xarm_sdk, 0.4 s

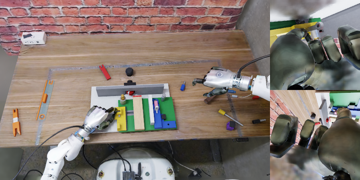R 465 -294 260, -1 45 -89, -66 -67 -33, 52, tips 38 -130 243, 40 -194 244, 32 -140 150, 53 -143 142, 67 -149 120. L 452 98 55, 34 -73 -59, 78 -14 61, 0, tips 0 163 227, -2 170 229, 4 149 142, 22 154 132, 41 162 118. Camera 0 22 1123, 48 -2 -88, -5 -100 0
right.set_servo_cartesian([465.5, -293.7, 260.2, -159.8, 17.6, -38.2])
right.set_gripper_position(468)
right.move_thumb(38.1, -130.2, 242.9)
right.move_index(39.7, -194.0, 243.5)
right.move_middle(31.6, -140.3, 150.0)
right.move_ring(53.2, -143.4, 142.3)
right.move_little(67.0, -149.2, 119.7)
left.set_servo_cartesian([452.2, 97.9, 55.1, 134.0, 31.4, 51.7])
left.set_gripper_position(0)
left.move_thumb(0.4, 162.8, 227.2)
left.move_index(-2.5, 170.3, 229.2)
left.move_middle(4.1, 149.1, 142.0)
left.move_ring(22.1, 153.5, 132.4)
left.move_little(40.8, 162.1, 118.0)

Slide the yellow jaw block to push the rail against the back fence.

right.set_gripper_position(489)
right.move_thumb(38.1, -130.4, 242.9)
right.move_index(39.8, -193.6, 243.4)
left.set_servo_cartesian([451.8, 86.0, 54.0, 134.3, 31.4, 51.8])
left.move_thumb(0.1, 162.1, 227.8)
left.move_index(-2.4, 169.9, 228.9)
left.move_ring(22.1, 153.5, 132.5)
